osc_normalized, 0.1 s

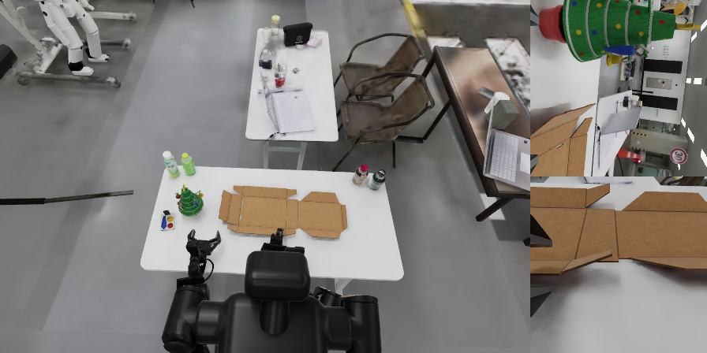R 446 -46 37, 72 -20 -66, -67 2 -74, 37. L 444 295 85, 99 -7 -11, -6 -99 10, 107. Camera -103 28 1376, 55 1 -84, 3 -100 1

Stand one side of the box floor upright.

[0.010, -0.001, -0.004, 0.000, 0.000, 0.000, 0.32, 0.000, 0.000, 0.000, 0.000, 0.000, 0.000, -1.00]
